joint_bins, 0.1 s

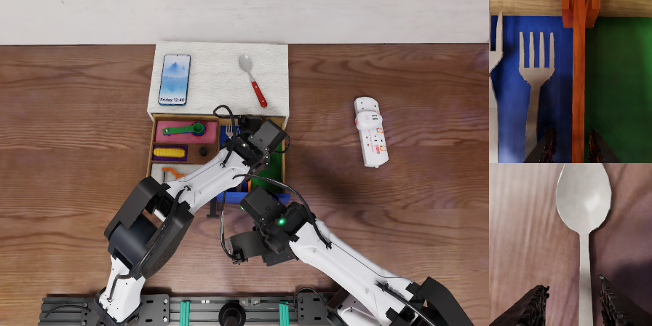R joints 44 80 44 -50 -9 -62, 144 -79 57, -7 14 -99, 96 27 -3, 34. L joints -44 125 87 -32 -16 -38, 391 -43 24, 44 -2 -90, -3 -100 0, 21. Camera 75 -21 866, 32 -1 -95, -1 -100 1

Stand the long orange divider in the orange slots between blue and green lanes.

128 131 124 138 128 128 91 128 128 129 126 129 128 60
